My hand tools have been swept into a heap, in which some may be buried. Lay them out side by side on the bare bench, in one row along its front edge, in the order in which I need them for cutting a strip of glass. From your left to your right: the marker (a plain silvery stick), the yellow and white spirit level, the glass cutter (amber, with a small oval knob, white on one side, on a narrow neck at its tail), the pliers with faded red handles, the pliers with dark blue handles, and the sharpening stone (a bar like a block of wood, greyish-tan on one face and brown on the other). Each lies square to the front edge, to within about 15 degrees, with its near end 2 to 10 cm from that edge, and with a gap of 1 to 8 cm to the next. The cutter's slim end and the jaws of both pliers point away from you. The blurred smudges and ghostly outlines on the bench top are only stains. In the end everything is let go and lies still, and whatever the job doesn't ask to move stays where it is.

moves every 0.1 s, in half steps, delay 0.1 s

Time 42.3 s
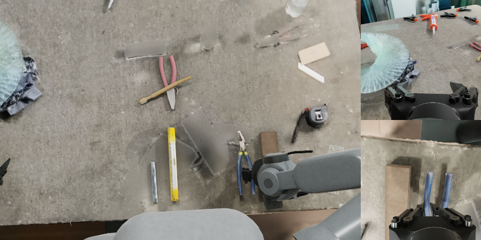C577 R554825286494598519402497481015e616679277 L378776290532561573592497462089e410754168

R501502494
R501502494
R501502494
R501502494
hold
hold
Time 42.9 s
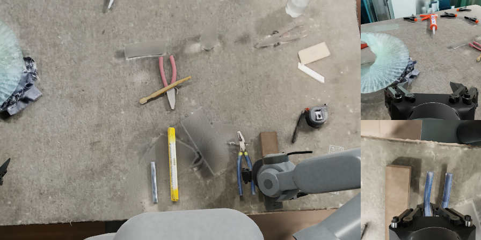C577 R554825285494598519402498481015e616680277 L378776290532561573592497462089e410754168

hold
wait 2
R500514500
R502530500
R502530500
R502520498
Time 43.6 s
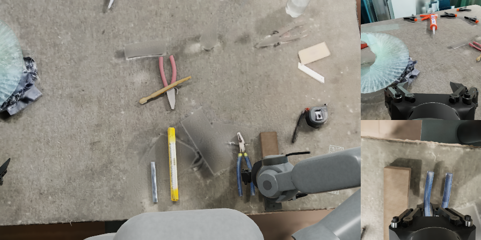C577 R555829285494598519402498481015e615682279 L378776290532561573592497462089e410754168

R500508502498500500514
R500502502500500500513
R500500504500500500511
hold
hold
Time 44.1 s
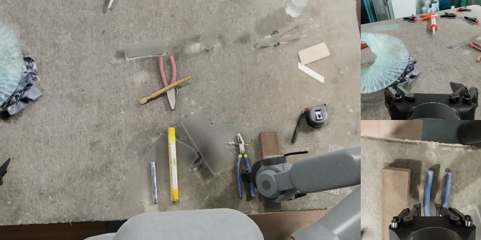C577 R555830285494598518402498481027e614683280 L378776290532561573592497462089e410754168

hold
hold
R500486502
R500472502
R500454500
R502442500
